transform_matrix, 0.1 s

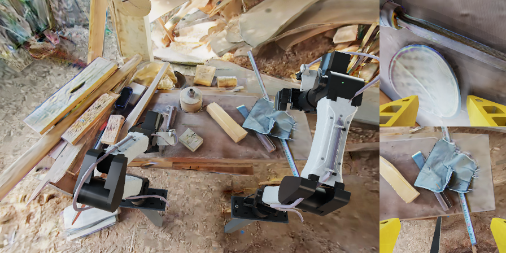R 277 -282 305, 46 -2 -89, -2 -100 2, 94. L 242 221 23, 42 11 -90, -88 -21 -43, 48. Camera -179 33 893, 50 3 -86, 9 -100 2
right matrix: 0.889 -0.016 0.457 0.277 -0.007 -1.000 -0.021 -0.282 0.458 0.015 -0.889 0.305; gripper: 0.094
left matrix: 0.231 -0.878 0.420 0.242 -0.973 -0.206 0.106 0.221 -0.006 -0.433 -0.901 0.023; gripper: 0.048

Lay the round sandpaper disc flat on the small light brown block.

right matrix: 0.889 -0.015 0.458 0.277 -0.006 -1.000 -0.021 -0.282 0.458 0.016 -0.889 0.306
left matrix: 0.231 -0.884 0.406 0.239 -0.973 -0.209 0.098 0.220 -0.002 -0.417 -0.909 0.017; gripper: 0.022
